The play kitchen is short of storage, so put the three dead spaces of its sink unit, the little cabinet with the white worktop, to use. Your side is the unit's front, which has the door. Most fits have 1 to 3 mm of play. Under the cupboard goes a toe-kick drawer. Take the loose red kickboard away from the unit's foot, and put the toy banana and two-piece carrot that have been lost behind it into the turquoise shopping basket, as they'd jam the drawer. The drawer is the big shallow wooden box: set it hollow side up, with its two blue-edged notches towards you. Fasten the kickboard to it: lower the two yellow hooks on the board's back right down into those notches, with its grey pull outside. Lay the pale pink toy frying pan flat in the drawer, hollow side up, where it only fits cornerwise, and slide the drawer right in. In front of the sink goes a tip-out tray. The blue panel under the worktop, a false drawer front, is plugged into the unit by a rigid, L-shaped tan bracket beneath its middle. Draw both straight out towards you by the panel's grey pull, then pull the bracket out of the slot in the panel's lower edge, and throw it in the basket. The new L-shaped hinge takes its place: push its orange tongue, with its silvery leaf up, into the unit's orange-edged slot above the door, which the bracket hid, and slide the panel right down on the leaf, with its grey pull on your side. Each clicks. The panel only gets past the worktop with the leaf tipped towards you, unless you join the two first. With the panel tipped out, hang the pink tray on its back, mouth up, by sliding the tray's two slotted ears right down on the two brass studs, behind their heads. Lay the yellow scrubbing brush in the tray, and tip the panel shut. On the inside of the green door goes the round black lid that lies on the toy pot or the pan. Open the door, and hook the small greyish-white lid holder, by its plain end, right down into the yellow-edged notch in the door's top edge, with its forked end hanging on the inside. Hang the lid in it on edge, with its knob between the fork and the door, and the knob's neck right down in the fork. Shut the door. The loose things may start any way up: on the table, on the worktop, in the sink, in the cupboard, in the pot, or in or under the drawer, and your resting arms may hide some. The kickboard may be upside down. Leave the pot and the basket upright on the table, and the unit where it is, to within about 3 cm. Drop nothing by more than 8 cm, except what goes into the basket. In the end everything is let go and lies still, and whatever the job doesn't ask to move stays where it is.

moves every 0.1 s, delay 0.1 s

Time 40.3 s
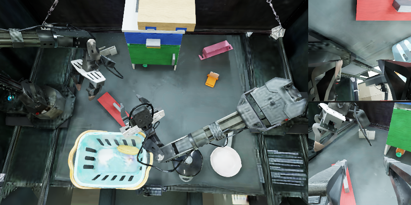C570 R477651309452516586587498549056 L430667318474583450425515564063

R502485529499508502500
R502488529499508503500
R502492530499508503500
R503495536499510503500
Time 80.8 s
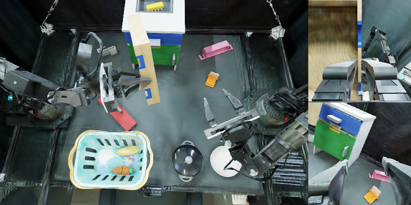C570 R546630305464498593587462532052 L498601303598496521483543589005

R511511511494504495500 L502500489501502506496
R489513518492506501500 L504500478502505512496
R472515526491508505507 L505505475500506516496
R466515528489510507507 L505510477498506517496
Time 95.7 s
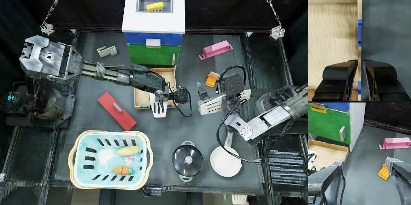C570 R544637320478538590596492527064 L500691313497600499495500600005

L502494513499497498496
L502494513499497498496
L503495509499497498496
L504495507499498498496
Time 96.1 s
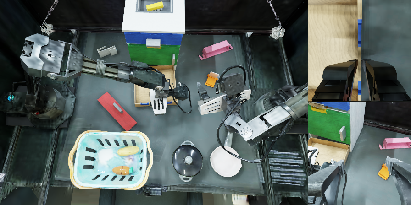C570 R544637320478538590596492527064 L500691317497600499494500600005

L502495505499500498496
L500494506499501497496
L497495507499501498496
L495494508499502498496
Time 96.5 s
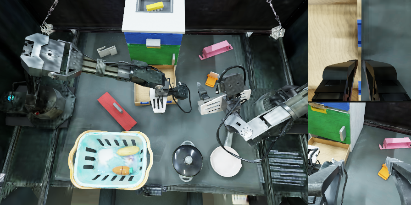C570 R544637320478538590596492527064 L500691317497600499497501600005

L496494507
L496494507499501497496
L494494508499501498496
L495494508
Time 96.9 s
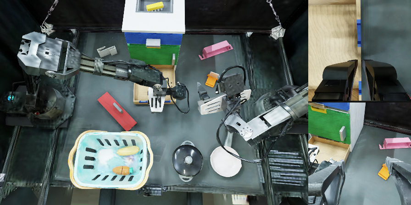C570 R544637320478538590596492527064 L498691318498600499502501600005

L497496507
L498498506499498498496
L499498505499497498496
L499497505499497498496
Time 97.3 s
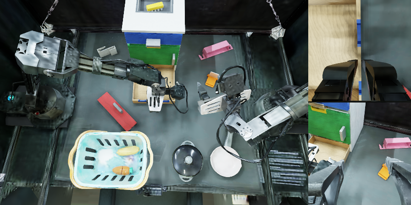C570 R544637320478538590596492527064 L497692319498600499504501600005

L499497505499497498496
L499497505499497498496
L499497505499497499496
L499497505499497499496
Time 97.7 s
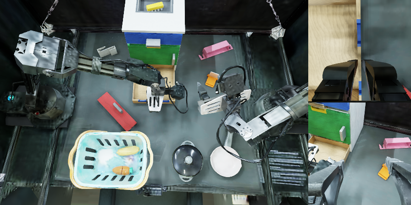C570 R544637320478538590596492527064 L497692319499600499504501600005

L499497505
L499497505499497499496
L499497505
L499497505499497499496
L499497505499497499496
L499497505499497499496
L499497505499497499496
L499497505499497499496
L499497505
L500497504
L501497502
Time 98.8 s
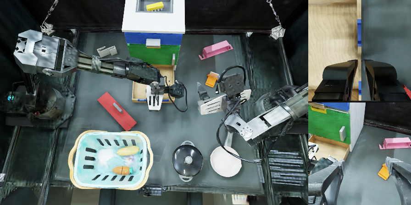C570 R544637320478538590596492527064 L497692320498600498502502600005

L500498501
L500498501
L500498501
L501498501
L501498501
L501498501
L501498501
L501498501
L501498501
L501498501
R501505494499494496500 L500497501500500499496
R502510488497488492500 L499497501
R503514483496483489500 L499498501
R504516482495482488500 L499498500
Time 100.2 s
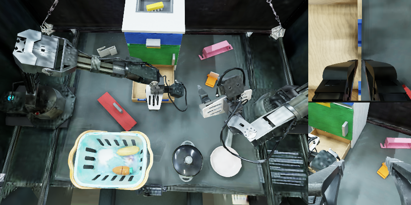C570 R544639318472541587592486536064 L496692320499600498502502600005

R504516482495482488494 L499498500500500499517
R504517482495483488494 L500498500500500499517
R504517482495483487493 L500484500500500499513
R504517482495482487500 L501470498
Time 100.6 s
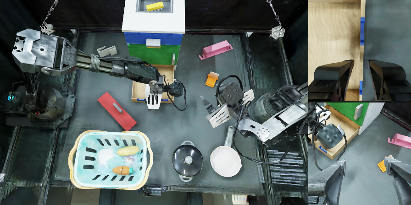C570 R546644311461551577579476556058 L496691321499600498501502600020

R504516482494483488500 L488468500498500494500
R504516482494483488500 L477473504496498490500
R503512487496489492500 L480484504497498491500
R503511488497490492495 L476491504496497491500
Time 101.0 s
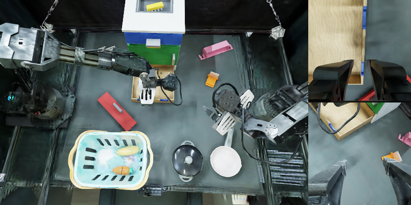C570 R547649306455562564562469573055 L490683323505600496500504600021

R503512487497488491495 L470496503495498490500
R503511487496489492500 L471496504496497490500
R502511487496489493500 L470496505496496490500
R502512486496489492500 L467497505495497489500
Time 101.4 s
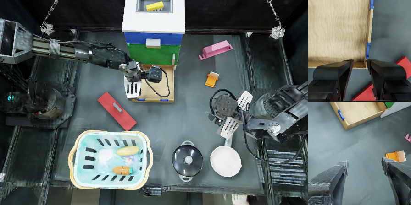C570 R548652302453568556548467581051 L480681326516598492497509600021

R503512486496488492500 L465497506495497489500
R503512487496489491495 L464498507494496489500
R503512488496489491495 L463499506494495489500
R503512488496489491500 L463499506494495489500
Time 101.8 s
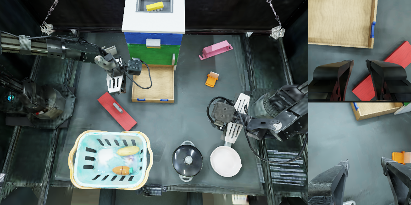C570 R549656297453575546531466589048 L467679329530595487495515599021

R503512488495489491500 L463499506494495490500
R503513487495488490500 L463499506493495490500
R503511489496491492500 L472500504494496492500
R503513488495490491494 L473501503494496493500
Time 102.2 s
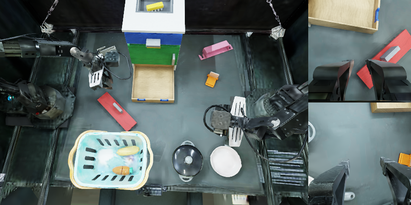C570 R551659293456582535513467594047 L454677333544589484493522597021

R504515486495487489494 L471502502493496492500
R504517484494485487494 L480502501494497495500
R504518483494485487500 L492503499496498498500
R503518482494485487500 L501503495
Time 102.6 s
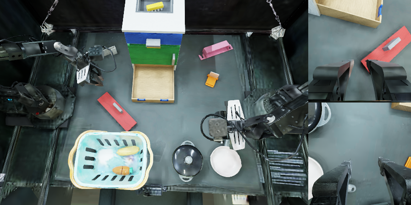C570 R553664288462590523490471595039 L446676336552584482490526596021

R503516481493485487500 L501504495
R501515480493485487495 L501504495
R501514480493486488495 L501504495
R500513479493486488494 L502504495
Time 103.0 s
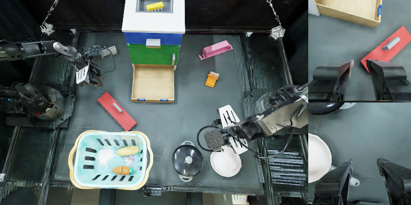C570 R555670283474596511465480591036 L446676336553583482490526596021

R500513479493486488500 L502504495
R500513479493486487500 L501504495
R500513480493486488500 L501504495
R499509486494492492500 L502504496
